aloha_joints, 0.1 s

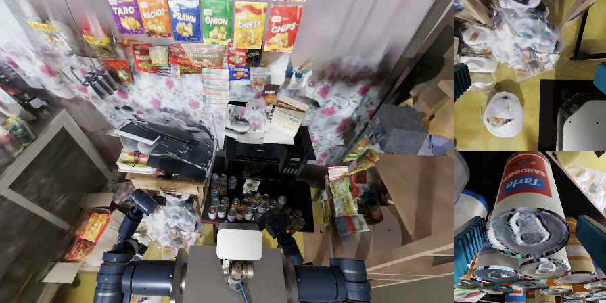R joints 106 -110 57 101 -6 -98 -5, 374 -165 74, 35 28 -89, -63 78 0, 68. L joints -107 -75 116 -133 -16 127 -37, 399 435 166, 29 2 -96, 2 -100 -1, 92. Camera -94 42 1306, 62 -1 -79, 3 -100 3
[-1.875, -1.317, 2.020, -2.324, -0.272, 2.218, -0.639, 1.00, 1.854, -1.925, 0.994, 1.756, -0.103, -1.718, -0.092, 0.73]

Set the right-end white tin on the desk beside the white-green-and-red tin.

[-1.881, -1.321, 2.026, -2.322, -0.270, 2.222, -0.643, 1.00, 1.859, -1.918, 0.989, 1.760, -0.097, -1.719, -0.088, 0.72]
